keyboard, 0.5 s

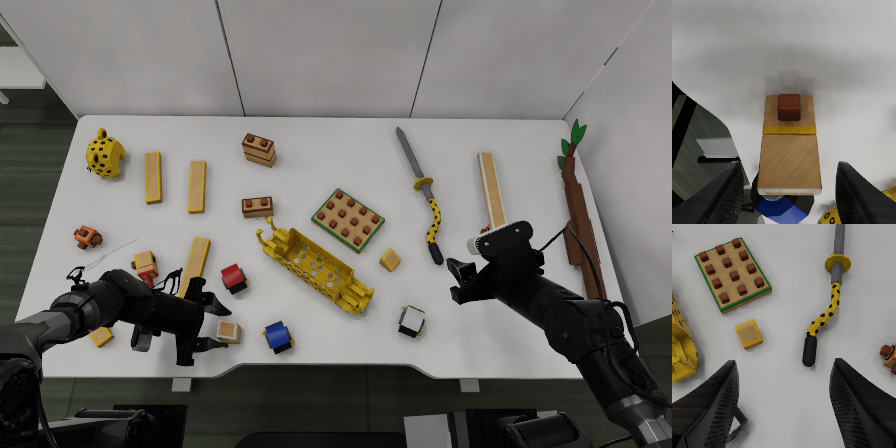R 218 640 249, -30 71 64, 91 1 42, 51. L -193 794 171, 51 86 -1, 1 1 100, 50. Camera 856, 1 90 43, 100 -2 0

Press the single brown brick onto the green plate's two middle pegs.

R> x1 L> a18 r27 w39 i8 e13 j6 z8
